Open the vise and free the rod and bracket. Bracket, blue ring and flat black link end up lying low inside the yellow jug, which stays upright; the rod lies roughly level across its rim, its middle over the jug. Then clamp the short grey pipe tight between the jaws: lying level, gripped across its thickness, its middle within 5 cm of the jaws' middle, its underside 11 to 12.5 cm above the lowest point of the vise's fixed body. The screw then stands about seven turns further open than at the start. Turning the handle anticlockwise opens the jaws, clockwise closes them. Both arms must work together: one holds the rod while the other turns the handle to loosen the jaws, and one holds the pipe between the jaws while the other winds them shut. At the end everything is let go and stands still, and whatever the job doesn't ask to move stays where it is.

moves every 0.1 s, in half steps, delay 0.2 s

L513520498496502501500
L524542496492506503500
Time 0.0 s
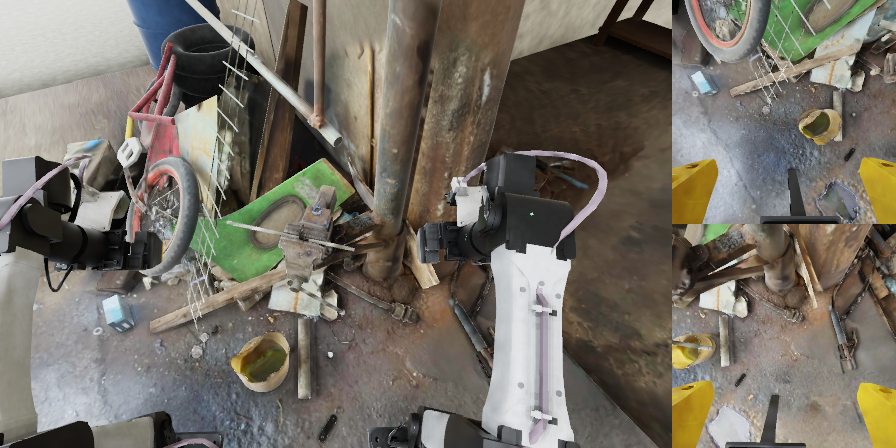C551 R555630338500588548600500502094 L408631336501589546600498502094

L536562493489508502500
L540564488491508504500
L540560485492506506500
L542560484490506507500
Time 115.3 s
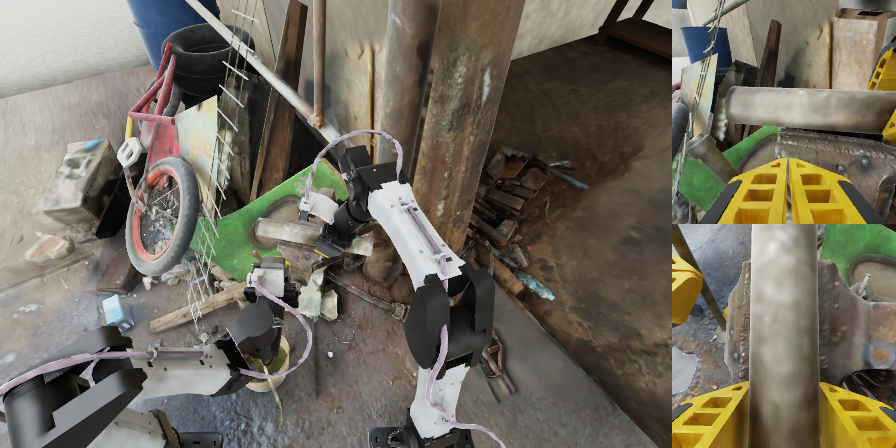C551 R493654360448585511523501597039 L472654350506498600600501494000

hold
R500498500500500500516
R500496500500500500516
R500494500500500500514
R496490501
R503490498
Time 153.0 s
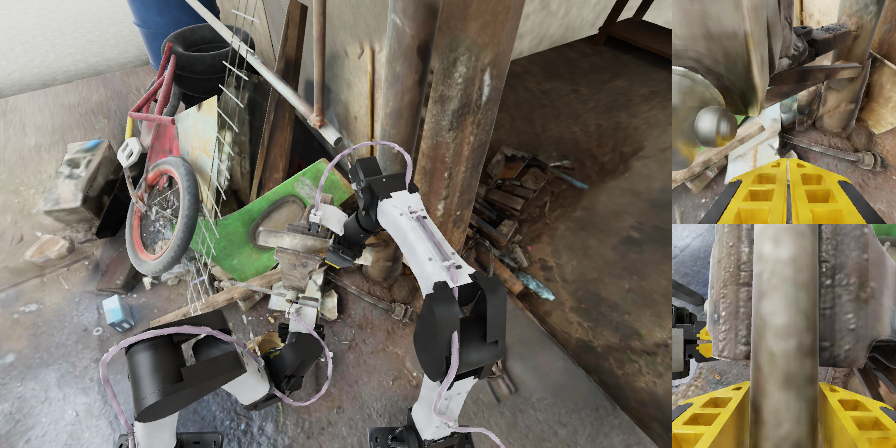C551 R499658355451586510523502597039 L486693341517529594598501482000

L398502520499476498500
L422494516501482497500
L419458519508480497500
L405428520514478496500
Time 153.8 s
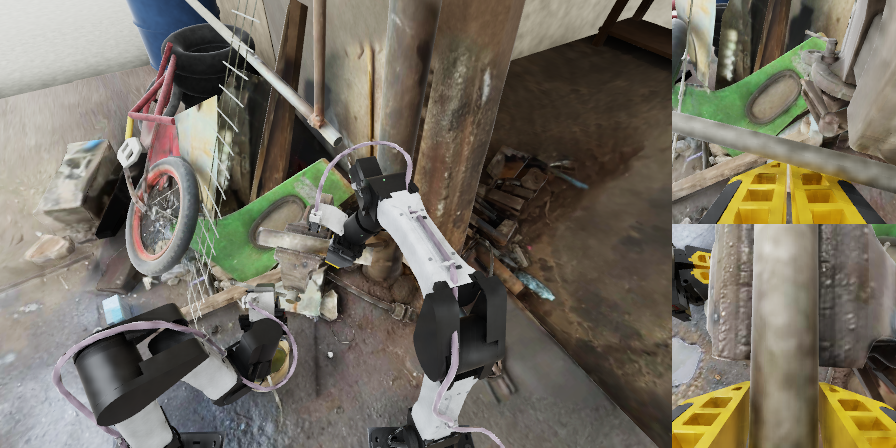C551 R499658355451586510523502597039 L461686346499524597600500501000

L526336499538502496500
L559348492535510498500
L583388488524516500500
L586420485517518501500
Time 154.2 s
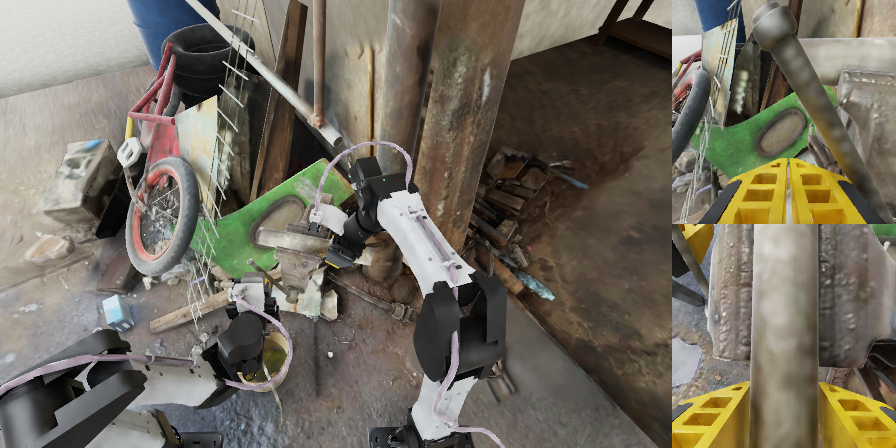C551 R499658355451586510524502597039 L461665346499507600600500501000

L581442484510516501500
L558462490507512500500
L563480489503512501500
L572498488499512503500
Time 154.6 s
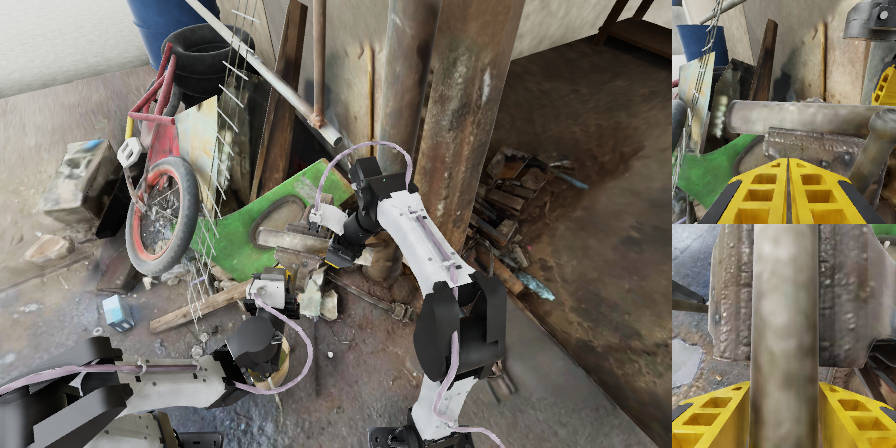C551 R499658355451586510524503597039 L474653343509498600600500491000

L588500484498516501500
L586512485496514501500
L579526485496512501500
L569530488494510499500
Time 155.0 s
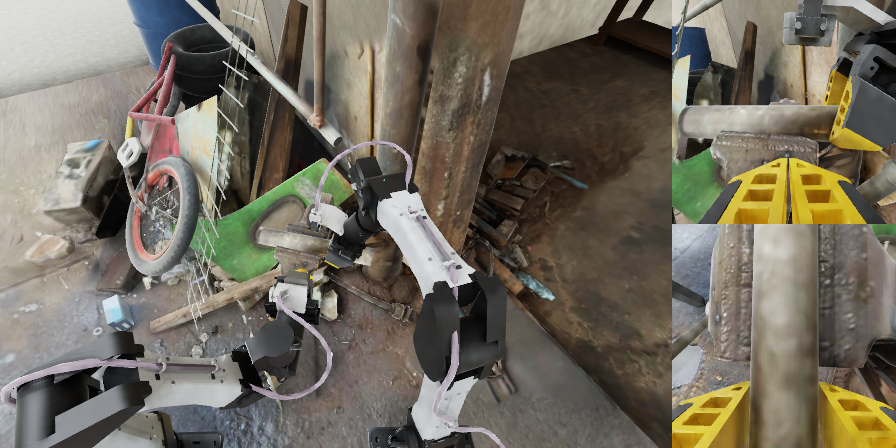C551 R499658355451586510524503597039 L485653341516498599599501484000

L563542489492510498500
L558548490489508495500
L549546494489506495500
L540558495488506496500
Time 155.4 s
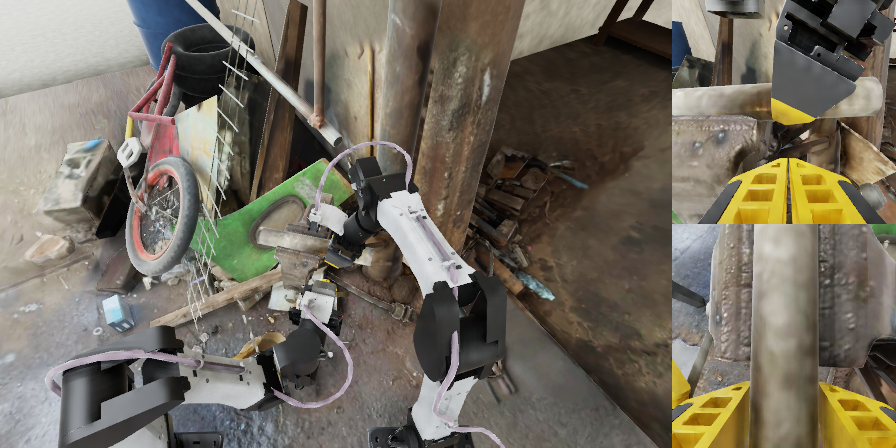C551 R499658355451586510525503597039 L498660338524503597597504476000

L534564497488504496500
L529556497489504498500
L522566497487502499500
L516574499486502497500
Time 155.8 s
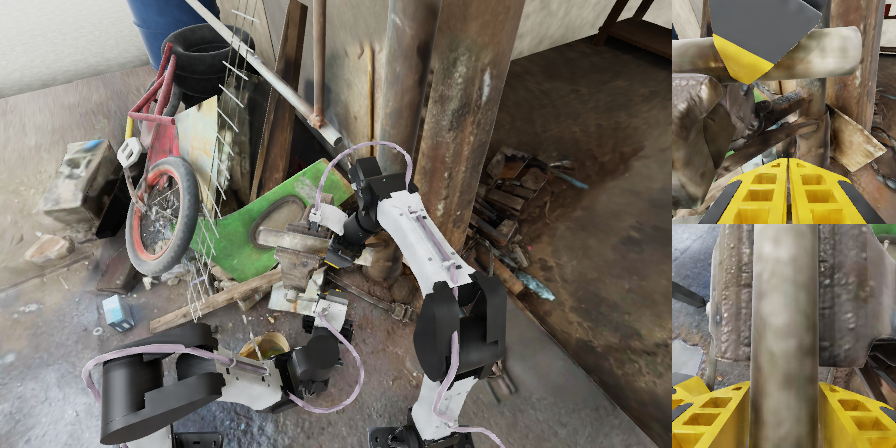C551 R499658355451586510525503597039 L504670337526509596596503473000

L511568498488502501500
L500576500487502502500
L494588502484502501500
L494584502483502504500
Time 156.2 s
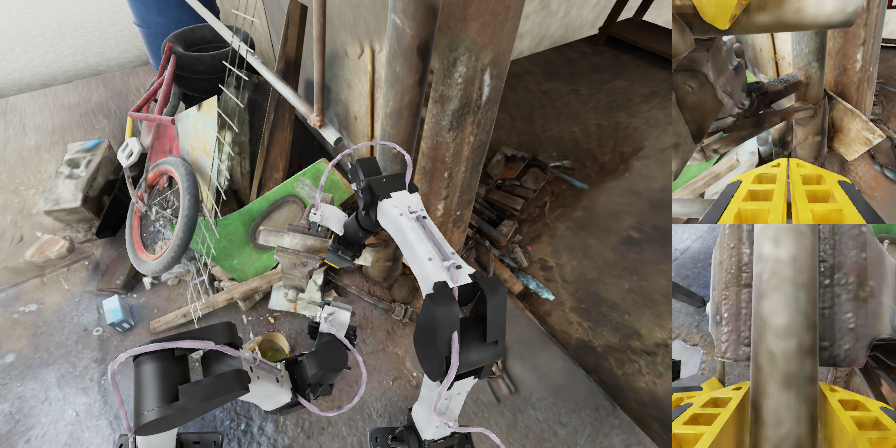C551 R499658355451586510525503597039 L506678337526512596596502474000

L484594501481502508500
L470602506478500507500
L470600506481500511500
L451608509479496512500
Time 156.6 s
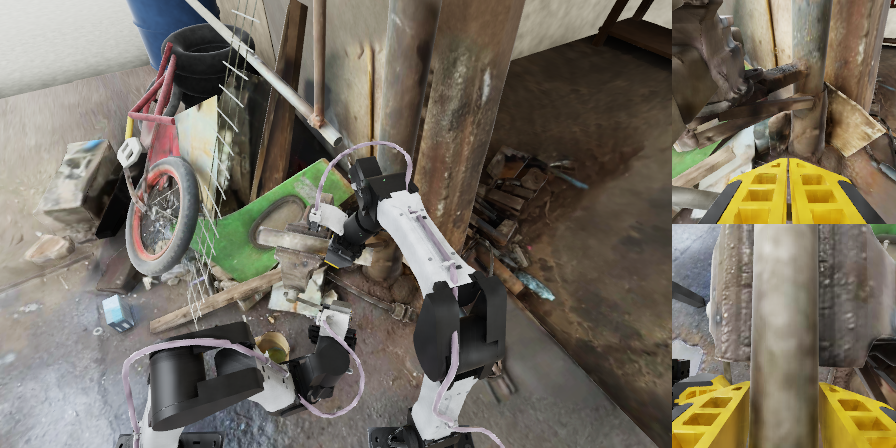C551 R499658355451586510525503597039 L506684336526515595597499474000

L429616516477492513500
L428612515480492516500
L410612520479486519500
L392612526479482519500
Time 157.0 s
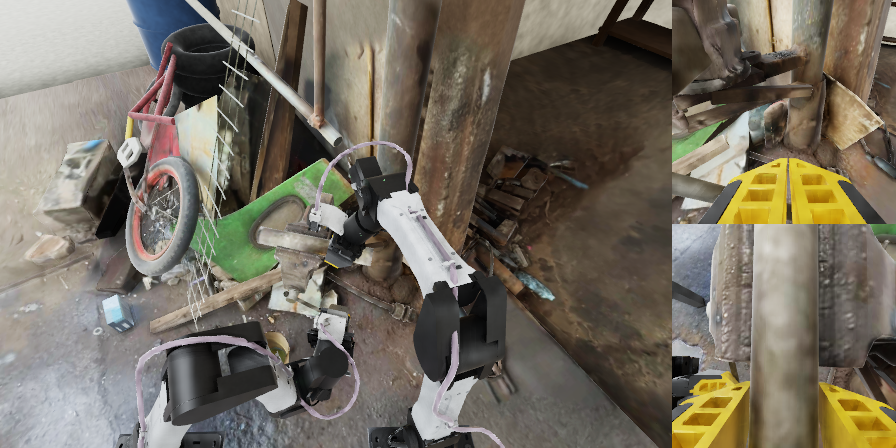C551 R499658355451586510525503597039 L505690336528517594596494473000

L392604526481480522500
L401592525482480524500
L385586529483476526500
L357588538485468524500
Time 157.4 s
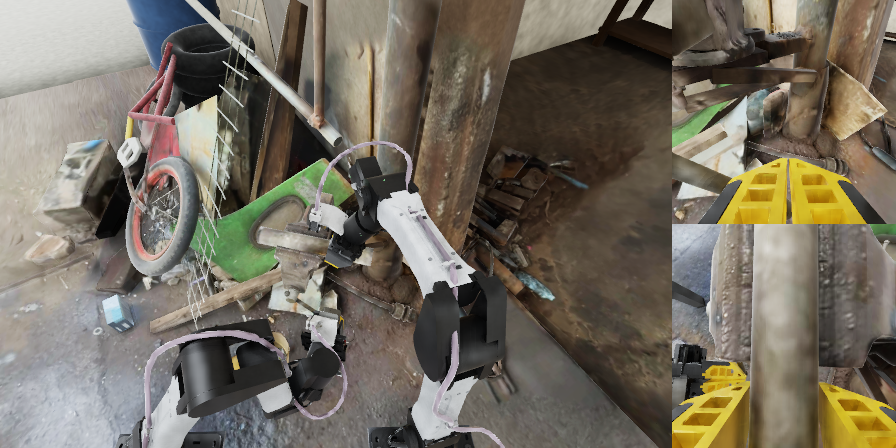C551 R499658355451586510525503597039 L502696336530521593595491471000

L363584539485468524500
L369580537487464531500
L381566534490464528500
L358566540490460528500
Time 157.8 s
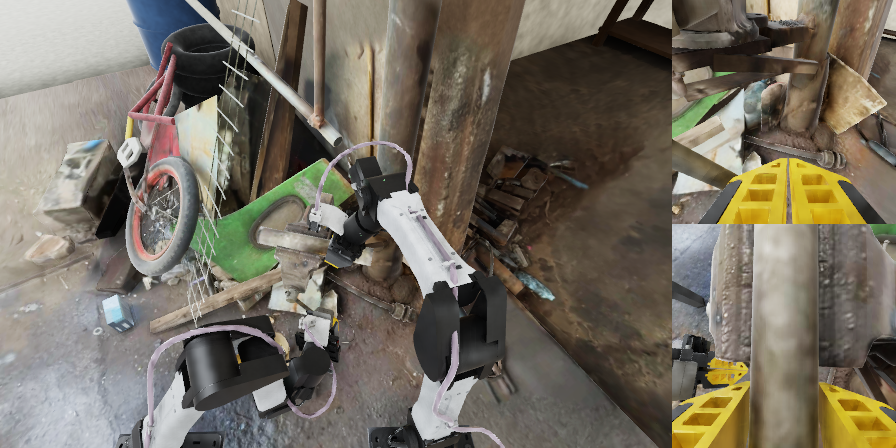C551 R499658355451586510525503597039 L500699337534523591594488468000

L360564539490460528500
L361564538491458530500
L364562538493454533500
L366560537495454532500
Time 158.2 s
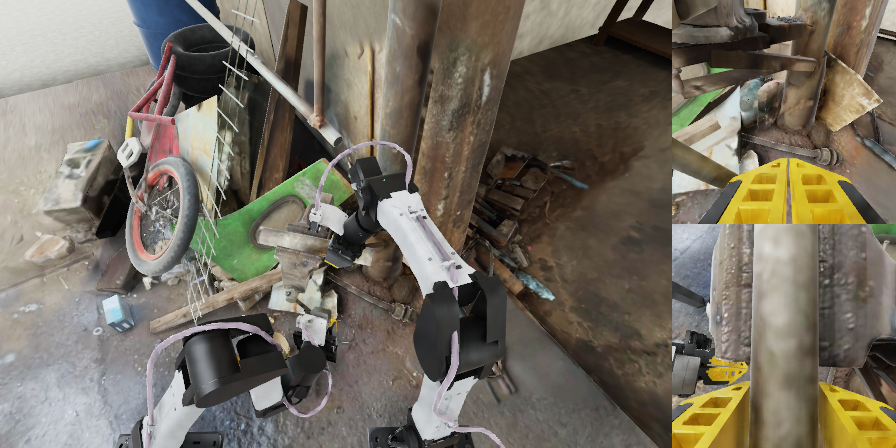C551 R499658355451586510525503597039 L499700337536524590593486466000

L368558536495454532500
L369558537495454532500
L369558537495454532500
L369558537495454532500
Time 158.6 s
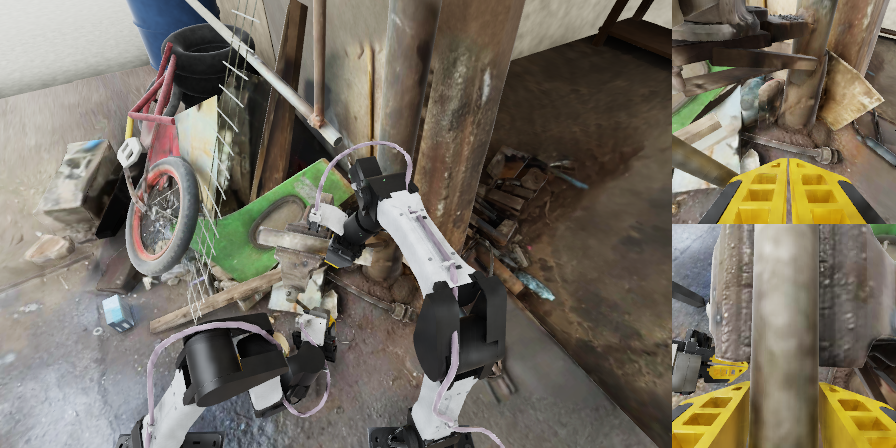C551 R499658355451586510524503597039 L498700337536524590593486466000

L369558537495454532500
L369556537495454532500
L369556537495454532500
L369556537495454532500
L369556537495454532500
L500500500500500500500
hold
L489508502
L489508502
R500500500499502498520 L496488501
R500500500499502498520 L503470498
R503500501499504498517 L504452473500496500526
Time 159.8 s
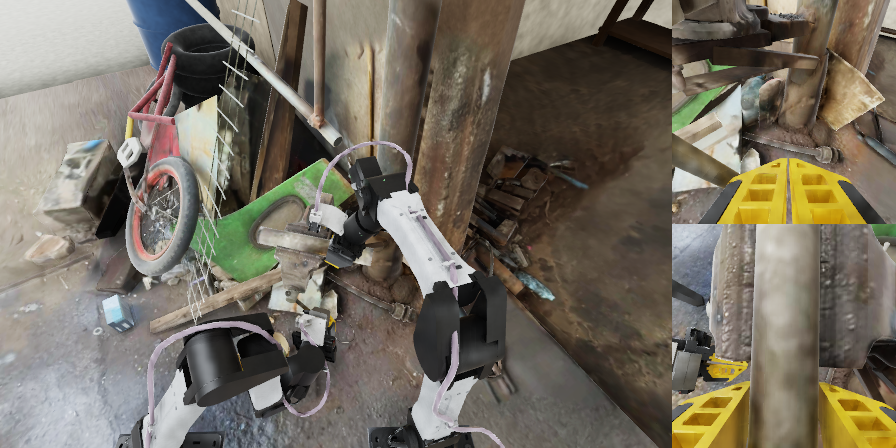C551 R499658355451586510523502597040 L498701337536525590593487466000

R502500496488516501500 L504434452504494492526
R502500496486522500500 L499446452503494491516
R510482493484526501500 L484464458503492493515
R518464491482528502500 L477472462502490496514
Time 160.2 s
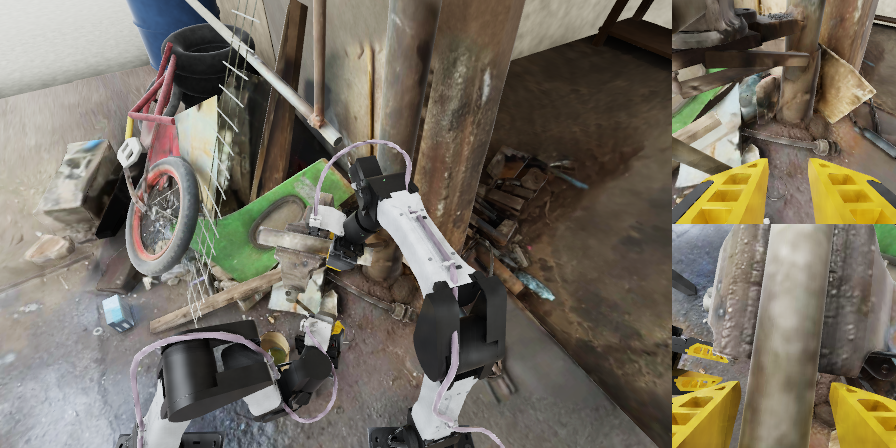C551 R499658356450586511513494599057 L500698333537528589593490464025

R522450490482528502500 L476478475502490496507
R523448492482528502500 L481478489503490493500
R524456496482530502500 L479486502501490494500
R521468496481530503500 L481490503501492497500
